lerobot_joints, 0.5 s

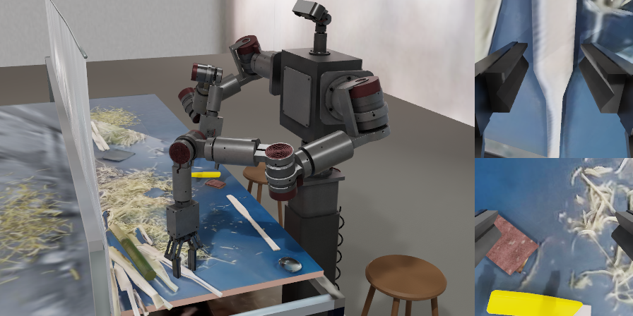R joints 155 -75 -118 -108 57 133 -5, 304 -197 88, 22 13 -97, 96 -19 19, 82. L joints 15 69 -20 -46 -74 87 27, 527 353 15, 1 -1 -100, -91 -41 0, 41. Camera 851 1678 841, -32 -88 -34, -94 34 0
{"right_j1.pos": 154.8, "right_j2.pos": -75.3, "right_j3.pos": -118.4, "right_j4.pos": -108.4, "right_j5.pos": 57.3, "right_j6.pos": 133.0, "right_j7.pos": -5.0, "right_grip.pos": 99, "left_j1.pos": 14.8, "left_j2.pos": 68.8, "left_j3.pos": -19.8, "left_j4.pos": -46.3, "left_j5.pos": -73.9, "left_j6.pos": 87.1, "left_j7.pos": 27.3, "left_grip.pos": 50}

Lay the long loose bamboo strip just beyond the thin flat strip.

{"right_j1.pos": 154.8, "right_j2.pos": -75.3, "right_j3.pos": -118.4, "right_j4.pos": -108.4, "right_j5.pos": 57.3, "right_j6.pos": 133.0, "right_j7.pos": -5.0, "right_grip.pos": 100, "left_j1.pos": 15.3, "left_j2.pos": 69.0, "left_j3.pos": -19.6, "left_j4.pos": -45.9, "left_j5.pos": -73.8, "left_j6.pos": 86.6, "left_j7.pos": 27.6, "left_grip.pos": 50}
